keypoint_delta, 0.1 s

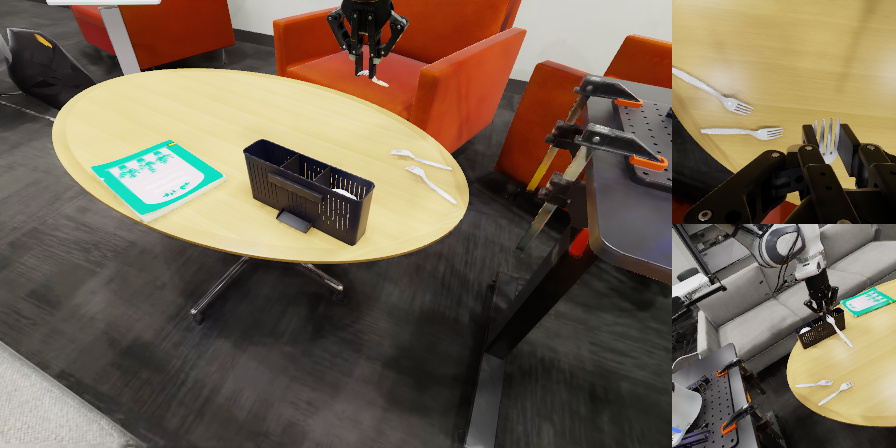R 60 211 611, 8 99 12, -90 2 43, 22. Camera 453, 2 70 71, 100 -3 0

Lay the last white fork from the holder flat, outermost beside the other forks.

R525542567512493509565491506
